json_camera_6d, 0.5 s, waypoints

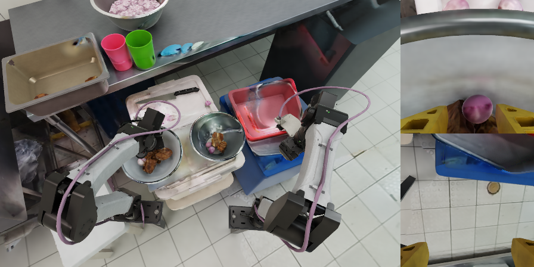R 323 47 718, 14 33 93, 83 -55 7, 60. L -195 40 843, -12 10 99, 96 -25 15, 35. Camera 840, 0 -47 -88
{"right": {"position": [0.323, 0.047, 0.718], "rotation": [-0.532, -0.768, 0.356, 0.835, -0.547, 0.068], "gripper": 0.060}, "left": {"position": [-0.195, 0.040, 0.843], "rotation": [-0.266, -0.962, 0.069, 0.956, -0.254, 0.145], "gripper": 0.035}}

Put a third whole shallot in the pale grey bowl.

{"right": {"position": [0.322, 0.047, 0.718], "rotation": [-0.532, -0.768, 0.356, 0.835, -0.546, 0.068], "gripper": 0.060}, "left": {"position": [-0.144, -0.050, 0.773], "rotation": [0.043, -0.994, 0.099, 0.999, 0.043, -0.011], "gripper": 0.047}}
